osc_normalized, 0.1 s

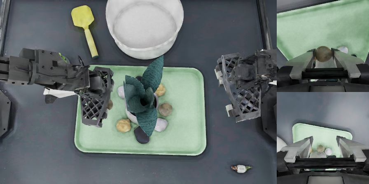R 26 -228 139, 0 0 -100, -98 -19 0, 57. L 26 80 57, -2 -15 -99, 98 -19 1, 38. Camera -152 1 791, 28 -1 -96, -1 -100 1

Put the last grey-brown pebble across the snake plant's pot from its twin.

[0.000, 0.000, 0.000, 0.000, 0.000, 0.000, -0.88, 0.000, 0.000, 0.000, 0.000, 0.000, 0.000, 0.34]
